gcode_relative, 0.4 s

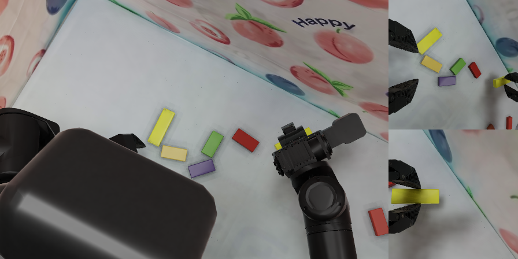R 377 -189 72, 30 -3 -95, -56 -82 -15, 30. L 178 90 96, 42 -40 -82, -69 -72 0, 52. Camera 123 -61 1168, 15 8 -99, 47 -88 0

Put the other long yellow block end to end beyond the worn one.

T1 G91 G1 X-2.5 Y48.3 Z1.8 A1.2 B-0.9 C2.3 S18.8
T2 G91 G1 X0.0 Y0.0 Z0.0 A0.0 B0.0 C0.0 S53.7
